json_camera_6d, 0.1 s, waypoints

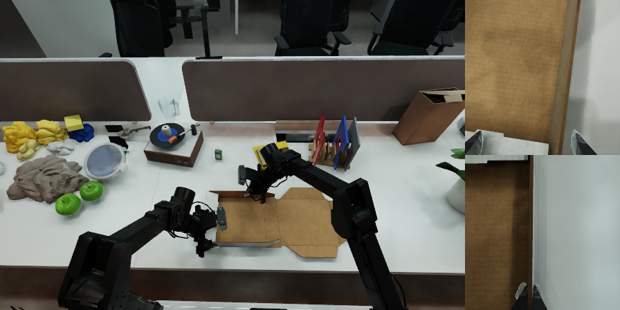R 59 142 912, -58 55 61, 1 -74 68, 3. L -60 267 794, 57 49 66, 14 73 -67, 61. Camera 819, -2 -66 -75
{"right": {"position": [0.059, 0.142, 0.912], "rotation": [-0.817, -0.399, -0.417, 0.013, -0.736, 0.677], "gripper": 0.003}, "left": {"position": [-0.060, 0.267, 0.794], "rotation": [0.808, -0.474, -0.351, 0.140, 0.732, -0.667], "gripper": 0.061}}

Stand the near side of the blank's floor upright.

{"right": {"position": [0.058, 0.143, 0.913], "rotation": [-0.817, -0.396, -0.419, 0.008, -0.735, 0.678], "gripper": 0.000}, "left": {"position": [-0.063, 0.267, 0.794], "rotation": [0.903, -0.328, -0.276, 0.047, 0.717, -0.696], "gripper": 0.061}}
